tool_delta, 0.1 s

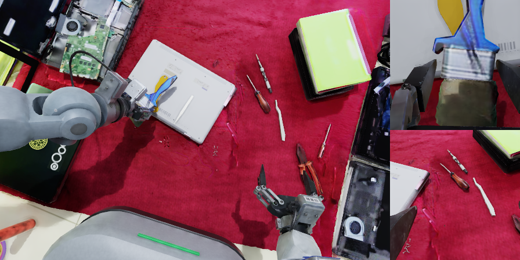R 215 524 -35, 12 58 81, 99 0 -15, 101. L -159 665 158, 24 93 28, 77 0 -64, 62. Camera 758, 0 99 11, 100 0 0

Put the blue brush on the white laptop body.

L518470508503501494459
